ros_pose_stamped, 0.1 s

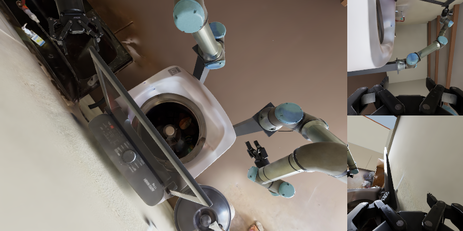R 647 -338 1233, 41 84 -35, 88 -27 39, 88. L 213 319 666, -21 -98 5, -11 7 99, 88. Camera 607 87 1806, -11 -14 -98, -79 61 0
right_pose: {position: {x: 0.6472, y: -0.3381, z: 1.2331}, orientation: {x: -0.590, y: -0.571, z: -0.537, w: 0.194}}
right_gripper: {position: 0.0876}
left_pose: {position: {x: 0.2135, y: 0.3187, z: 0.6660}, orientation: {x: 0.681, y: -0.114, z: -0.034, w: 0.722}}
left_gripper: {position: 0.0876}

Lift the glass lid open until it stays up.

right_pose: {position: {x: 0.6554, y: -0.3389, z: 1.2341}, orientation: {x: -0.593, y: -0.570, z: -0.534, w: 0.195}}
left_pose: {position: {x: 0.2134, y: 0.3188, z: 0.6661}, orientation: {x: 0.681, y: -0.114, z: -0.034, w: 0.722}}
